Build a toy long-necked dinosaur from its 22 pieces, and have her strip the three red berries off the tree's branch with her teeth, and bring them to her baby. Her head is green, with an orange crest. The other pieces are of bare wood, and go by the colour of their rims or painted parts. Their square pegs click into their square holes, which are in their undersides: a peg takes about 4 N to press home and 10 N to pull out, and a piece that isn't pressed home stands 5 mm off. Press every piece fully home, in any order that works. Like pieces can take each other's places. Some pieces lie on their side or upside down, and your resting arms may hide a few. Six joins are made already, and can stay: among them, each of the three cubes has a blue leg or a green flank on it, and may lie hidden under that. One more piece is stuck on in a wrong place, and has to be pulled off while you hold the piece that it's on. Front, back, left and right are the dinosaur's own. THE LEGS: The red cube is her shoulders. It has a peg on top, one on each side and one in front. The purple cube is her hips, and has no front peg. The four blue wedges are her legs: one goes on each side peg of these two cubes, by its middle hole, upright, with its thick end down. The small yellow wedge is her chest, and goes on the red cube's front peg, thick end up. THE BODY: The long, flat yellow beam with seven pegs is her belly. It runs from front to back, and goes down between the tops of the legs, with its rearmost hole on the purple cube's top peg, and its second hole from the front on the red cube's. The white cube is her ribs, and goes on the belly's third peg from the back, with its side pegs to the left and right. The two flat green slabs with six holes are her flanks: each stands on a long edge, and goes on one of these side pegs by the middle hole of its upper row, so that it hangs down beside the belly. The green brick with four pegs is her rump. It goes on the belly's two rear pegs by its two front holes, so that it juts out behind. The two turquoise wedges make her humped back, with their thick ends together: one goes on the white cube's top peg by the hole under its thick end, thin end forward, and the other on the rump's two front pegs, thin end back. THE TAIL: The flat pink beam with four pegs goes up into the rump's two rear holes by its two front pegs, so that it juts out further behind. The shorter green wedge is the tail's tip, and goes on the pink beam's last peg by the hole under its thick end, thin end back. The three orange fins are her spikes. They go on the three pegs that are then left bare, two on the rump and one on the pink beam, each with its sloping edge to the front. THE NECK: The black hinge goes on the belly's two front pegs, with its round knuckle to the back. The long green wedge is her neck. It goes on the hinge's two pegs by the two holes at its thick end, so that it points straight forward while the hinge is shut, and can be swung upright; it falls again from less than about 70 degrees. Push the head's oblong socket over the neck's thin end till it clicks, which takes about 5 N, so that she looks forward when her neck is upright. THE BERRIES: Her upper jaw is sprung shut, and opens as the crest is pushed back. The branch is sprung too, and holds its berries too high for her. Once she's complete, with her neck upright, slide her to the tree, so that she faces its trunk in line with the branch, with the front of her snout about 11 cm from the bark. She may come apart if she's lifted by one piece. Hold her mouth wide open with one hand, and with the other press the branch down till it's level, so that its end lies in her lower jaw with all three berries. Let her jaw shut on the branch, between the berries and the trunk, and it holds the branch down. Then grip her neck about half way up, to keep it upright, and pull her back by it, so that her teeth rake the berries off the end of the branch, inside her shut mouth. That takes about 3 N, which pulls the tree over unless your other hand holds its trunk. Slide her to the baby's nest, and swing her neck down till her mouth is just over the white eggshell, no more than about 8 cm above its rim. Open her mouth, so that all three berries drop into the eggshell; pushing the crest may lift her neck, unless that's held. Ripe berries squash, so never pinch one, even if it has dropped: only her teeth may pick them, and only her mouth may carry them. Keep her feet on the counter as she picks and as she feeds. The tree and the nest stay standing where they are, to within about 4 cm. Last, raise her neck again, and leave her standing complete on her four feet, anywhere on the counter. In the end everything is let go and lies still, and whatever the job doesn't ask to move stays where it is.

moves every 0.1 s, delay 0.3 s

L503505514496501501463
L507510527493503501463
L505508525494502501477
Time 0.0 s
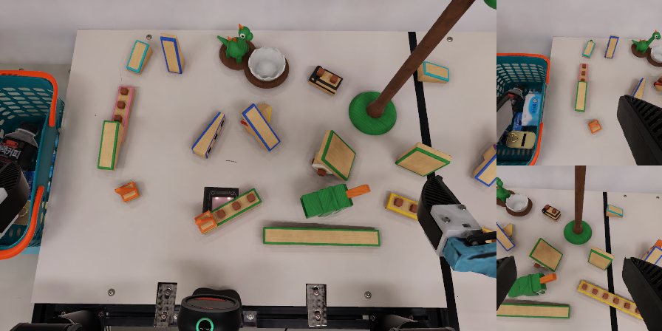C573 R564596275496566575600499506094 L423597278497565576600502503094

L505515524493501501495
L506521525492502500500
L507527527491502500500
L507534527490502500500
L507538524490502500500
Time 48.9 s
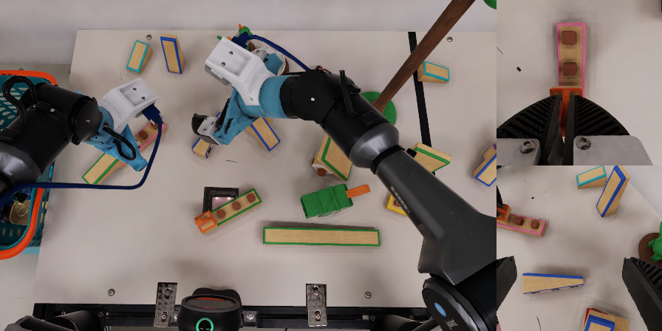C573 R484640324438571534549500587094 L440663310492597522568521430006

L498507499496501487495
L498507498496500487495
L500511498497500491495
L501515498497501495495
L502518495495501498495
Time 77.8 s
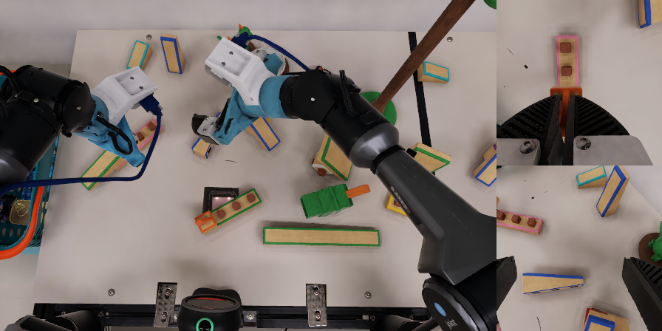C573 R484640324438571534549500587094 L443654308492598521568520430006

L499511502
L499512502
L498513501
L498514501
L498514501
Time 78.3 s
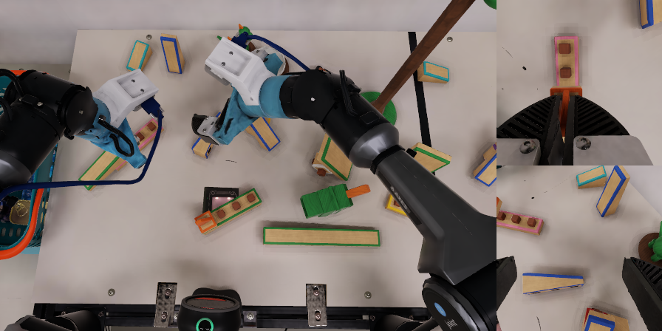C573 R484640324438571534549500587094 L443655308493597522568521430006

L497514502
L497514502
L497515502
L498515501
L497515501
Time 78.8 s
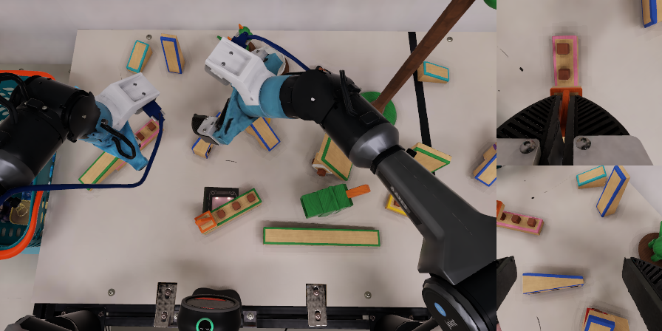C573 R484640324438571534549500587094 L443658308493597522568521430006

L497514501
L496513501
L496512501
L495511501
L495510501
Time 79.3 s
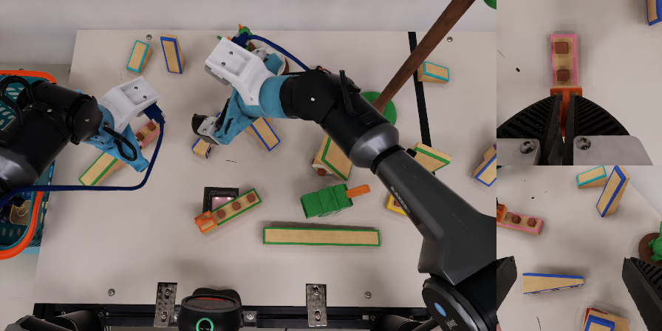C573 R484640324438571534549500587094 L442661308493597522568521430006

L495510501
L495510500
L495510500
L495509500
L495509500
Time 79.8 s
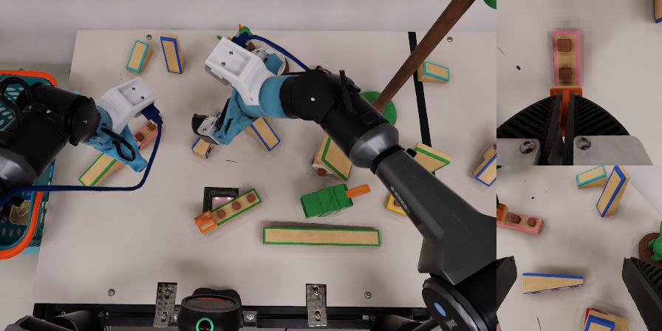C573 R484640324438571534549500587094 L441662309493597522569521431006

L495509501
L496508501
L496508500
L496508499
L495509499
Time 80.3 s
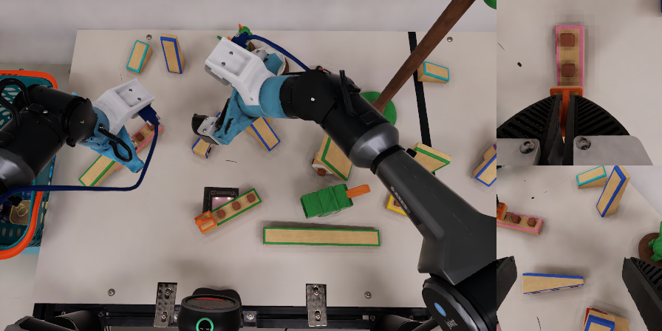C573 R484640324438571534549500587094 L439662309492597522569521431006

L496508500499500496495
L496508500498500493495
L497507499498500489495
L499507499497500488495
L499507499497501487495
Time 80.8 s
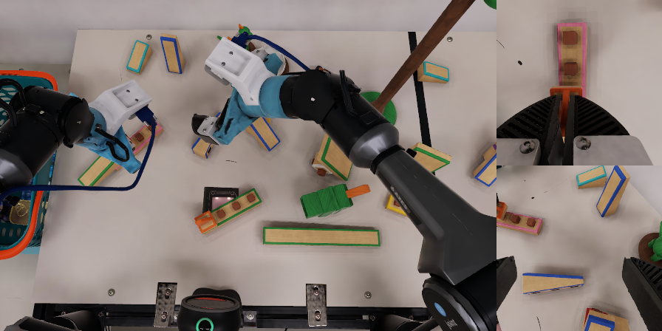C573 R484640324438571534549500587094 L438663309495598521569519430006

L499507499497501487495
L501511499497501491495
L502515498496500495495
L502518495495500498495
L501520493494500499495
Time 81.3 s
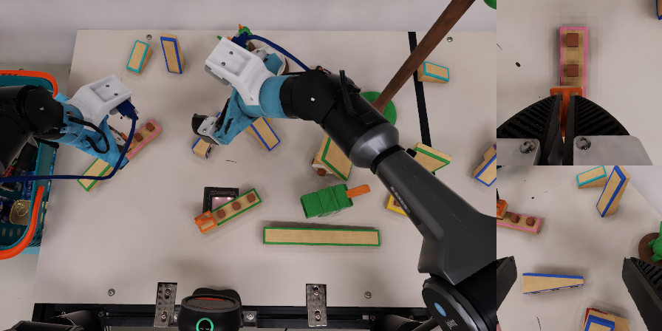C573 R484640324438571534549500587094 L437664309510597520571507430006

L501523491493500499495
L500526489492500499495
L500527487492500499495
L500529486491500500495
L500529486491500500495
L500528487491500500495
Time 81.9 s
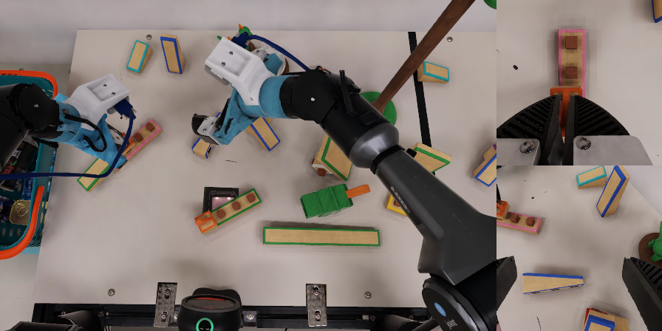C573 R484640324438571534549500587094 L437664310512597520571505430006

L500528486491500500495
L500528486491500500495
L500528487491500500495
L500528487492500500495
L501520492494500500495
L501512497497500500495
L501509497
L501506498498500499495
L501506498
L501507497
L501507497
L501507497
L501507497
L501507497
L501507497
L500506498
L500506498
L500506498
L500506498
L500506498
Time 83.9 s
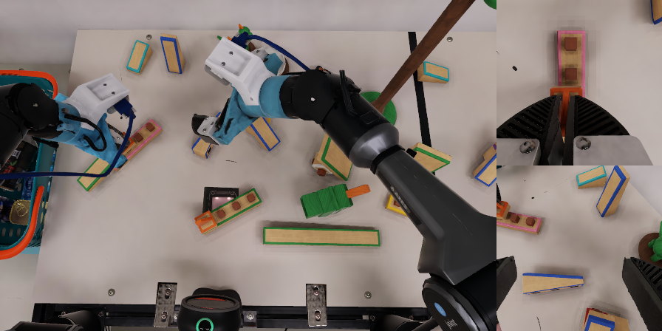C573 R484640324438571534549500587094 L438664310513597520571505430006

L500506498
L500506498
L500505498
L500505498
L500505498
L500505498
L500492499
L500479500500500500495
L505475498502500508495
L509472498505499516495
L512470499507499522495
L511469500508499525495
L506474502507498517495
L500480503506498508495
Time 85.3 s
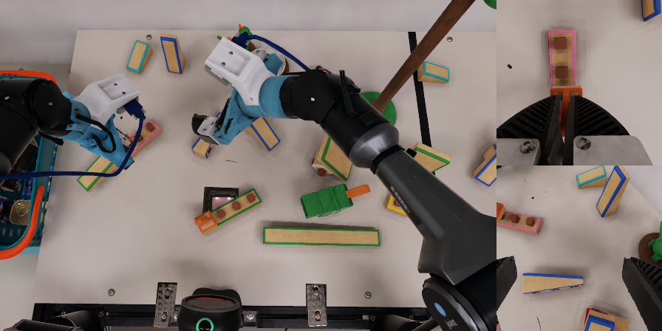C573 R484640324438571534549500587094 L441660307500599517569513428006

L497486504505498502495
L497487504504499501495
L498488504504499500495
L498488504504499500495
L499488505504499500495
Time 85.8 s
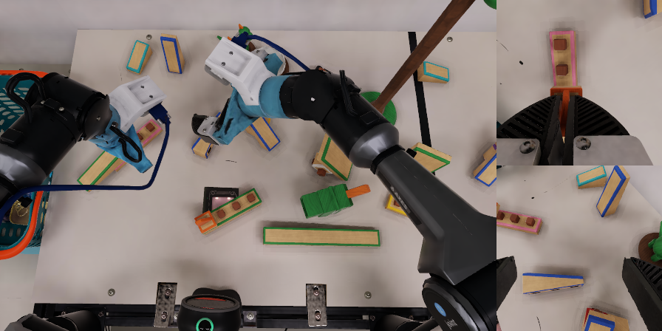C573 R484640324438571534549500587094 L443657307485597520566524429006

L499488505504499500495
L499487504504499500495
L499487504504499500495
L499488505504499500495
L499488505505500500495
L499487505505500500495
L499488505505500500495
L500488505504500500495
L500488505504500500495
L500488505505500500495
L500488505504500500495
L500488505504499500495
L500488505504499499495
L500488504504499499495
L499488505504500500495
L500488505504500500495
L500488504504500500495
L500488504504500500495
L500488505504500500495
L499488505504500500495
L499488504504500500495
L500491503503500500495
L500497501501500500495
L500500500
hold
L500496501
L501494503
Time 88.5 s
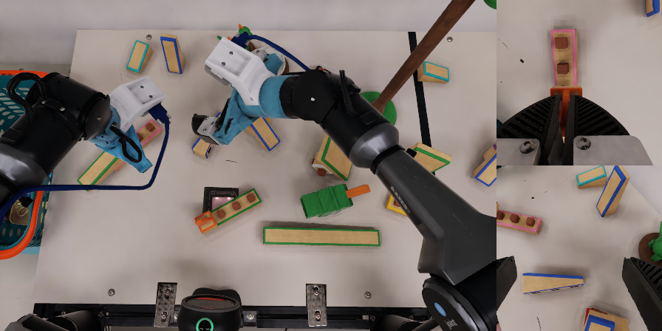C573 R484640324438571534549500587094 L442657306485597519566524429006

L501493504
L501493504
L501493504
L501493504
L501493504
L501493504
L501494503
L500494503
L500494503
L500495502
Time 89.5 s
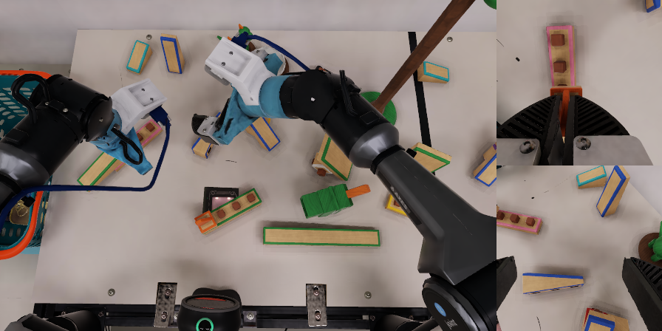C573 R484640324438571534549500587094 L442658306485597519566524429006

L500495502
L500495502
L500495502
L500495502
L500496502
L500497502
L500498501
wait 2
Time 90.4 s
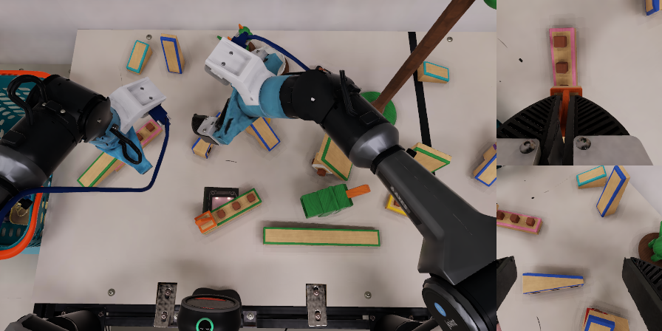C573 R484640324438571534549500587094 L442657306485597520566525430006

L500490504502500499495
L500481507504499499495
L500483506504499499495
L499489502
L498497499
L498501498
L498503498
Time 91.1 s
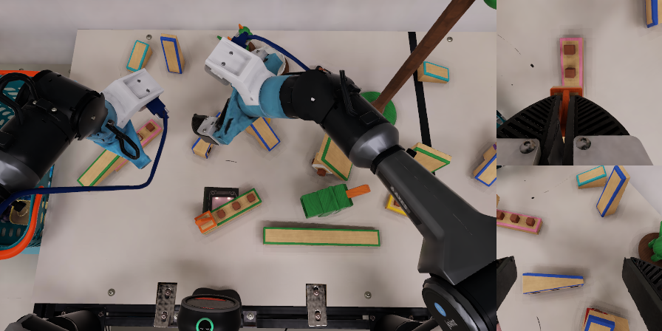C573 R484640324438571534549500587094 L443652309486596525567527431006

L498504498
L498506498
L499508498
L499508499
L499508500
L499509500
L499509500
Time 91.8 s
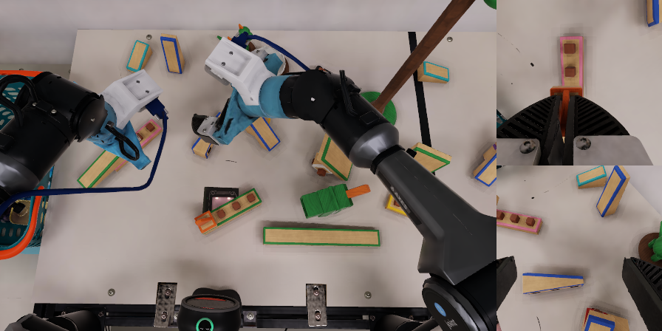C573 R484640324438571534549500587094 L443654308486596524567527431006

L499510499
L499511499
L499511499
L499510500
L499510500
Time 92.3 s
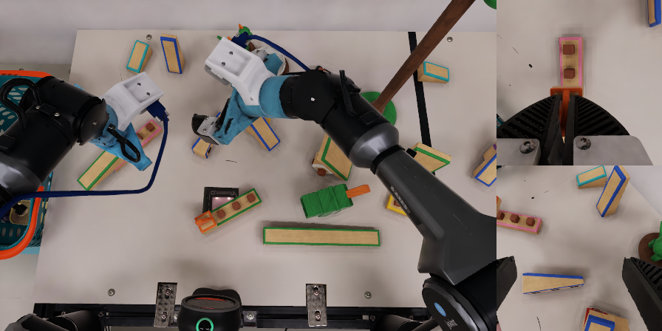C573 R484640324438571534549500587094 L443655308486596525567528432006

L498509499
L498509499
L498509499
L497510499
L497510499
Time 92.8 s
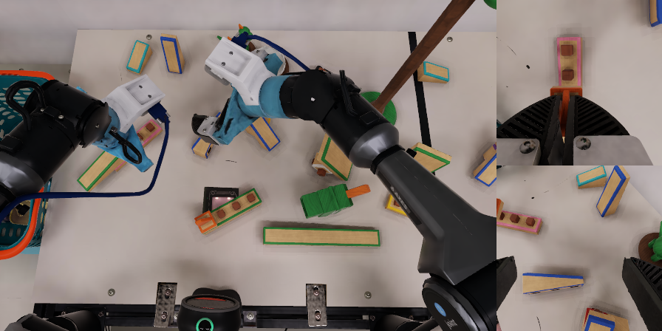C573 R484640324438571534549500587094 L443657308486596525567528431006

L497510500
L497510500
L497510500
L496510499
L496510499
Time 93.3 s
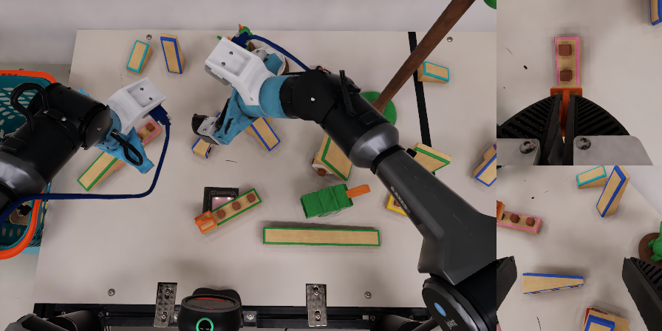C573 R484640324438571534549500587094 L443658308486596525567528431006

L496509499
L496509499
L496509500
L496510500
L496510499
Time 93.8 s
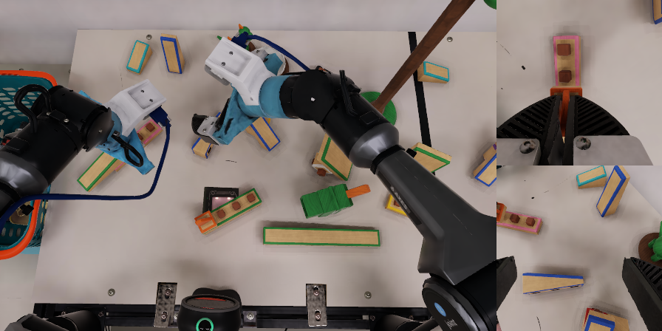C573 R484640324438571534549500587094 L442660308486596525567528431006

L497510499
L497510499
L497510499
L496510499
L496510499
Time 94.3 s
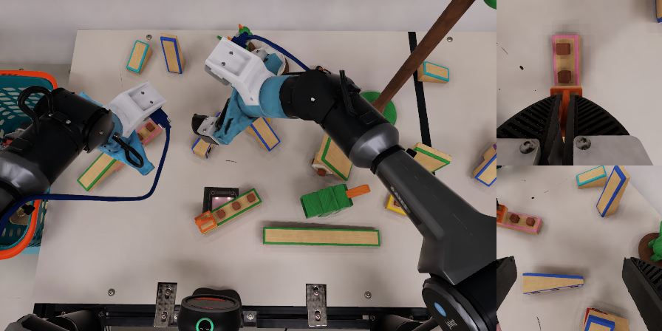C573 R484640324438571534549500587094 L442662308486596525567528431006

L496509499
L497508499
L497507499
L497507499
L497506499
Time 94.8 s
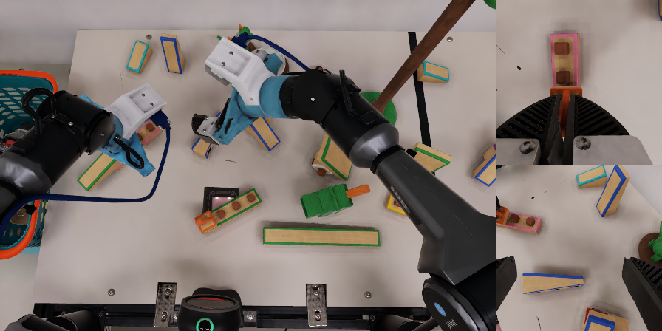C573 R484640324438571534549500587094 L442663308486596525567528431006

L497506499
L497506499
L497506499
L497506499
L497505499
L498503499
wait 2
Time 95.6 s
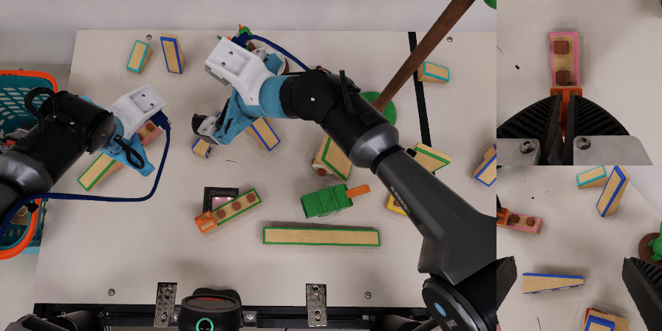C573 R484640324438571534549500587094 L441664308486596524567527431006

hold
L499501500
L497501500
L497501500
L496500500
L496500499
L495501499
L495501499
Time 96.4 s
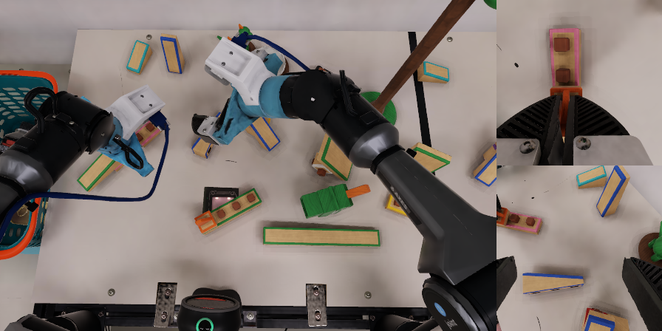C573 R484640324438571534549500587094 L441664308486596524568527432006

L494501498
L494501498
L494501497
L494501497
L494501497
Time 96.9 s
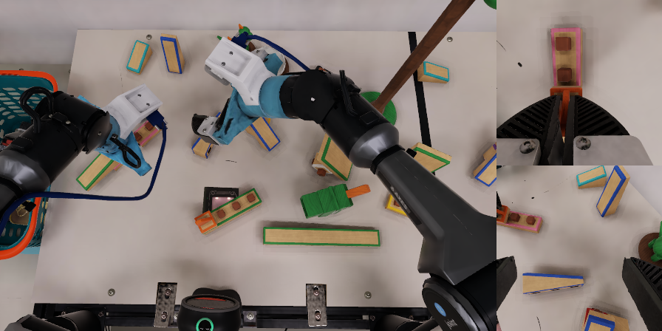C573 R484640324438571534549500587094 L439664309486596525568528432006

L495501496
L496502496
L497502496498501498495
L496502496497501494495
L496503496496501491495
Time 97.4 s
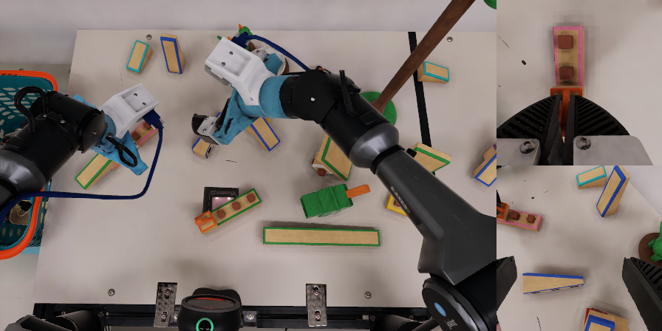C573 R484640324438571534549500587094 L438664309486596525568528432006

L496503496496501489495
L496504496495501488495
L497504496495501488495
L497505496495501487495
L497506496495501487495
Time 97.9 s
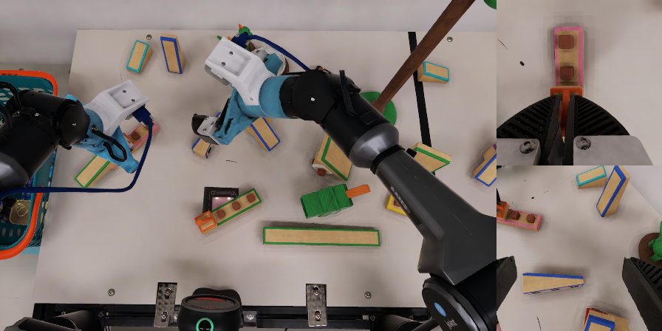C573 R484640324438571534549500587094 L437664309498597523570518431006

L499506495495502491495
L501506495496502496495
L501506495496502499495
L501506494496501500495
L501506494496501500495
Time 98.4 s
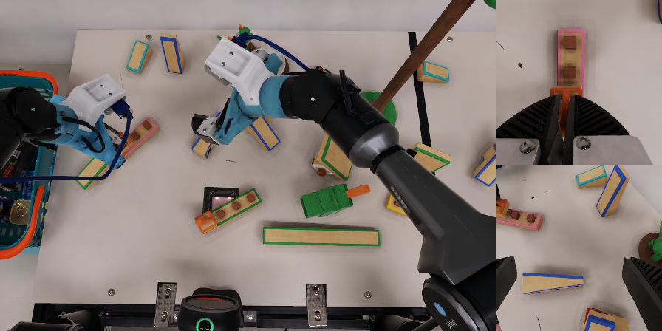C573 R484640324438571534549500587094 L436664310512597522572507431006

L501506494496501499495
L501506494496501499495
L501506494496501500495
L502506494496501500495
L502506494496501499495
L501506494496501500495
L501506494496502500495
L501506494496501499495
L501493497498501500495
L501479499500500500495
L504475497505500506495
L508474494510500512495
L512476492514500516495
L512479492515500517495
L507485496511500511495
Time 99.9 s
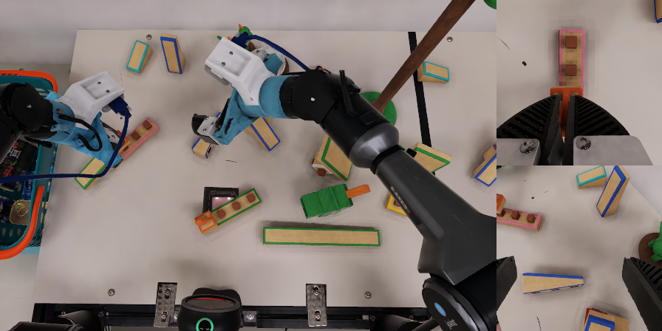C573 R484640324438571534549500587094 L437658309504596526571516431006

L503490499507500505495
L502493501503500501495
L502495500
L502495500
L502495500
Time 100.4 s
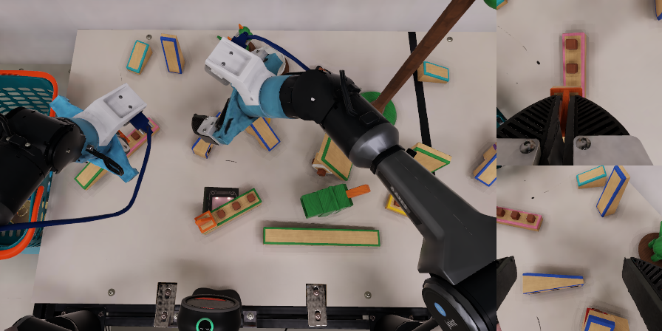C573 R484640324438571534549500587094 L439655307491593536567532433006

L502495500
L502495500
L502495500
L502496500
L502497500
L501498501
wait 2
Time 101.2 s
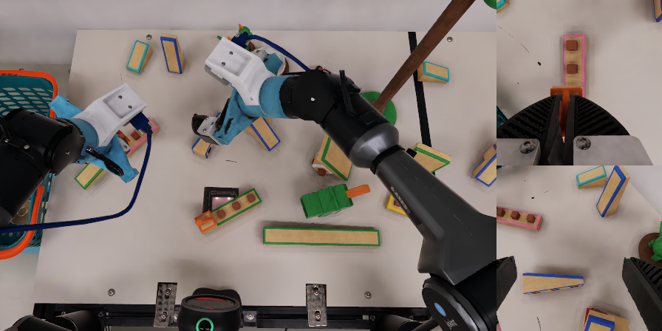C573 R484640324438571534549500587094 L439654307492593537567532433006

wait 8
L501501500
L502502500
L502504500
L501507500
L500509500
L500511500
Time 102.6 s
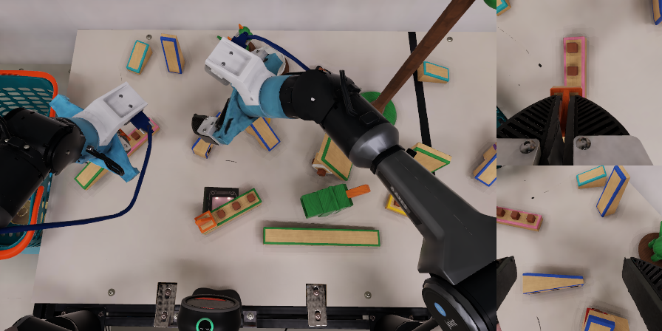C573 R484640324438571534549500587094 L440654307492592537567533434006

L500512500
L500513500
L500512500
L500511500
L500511500
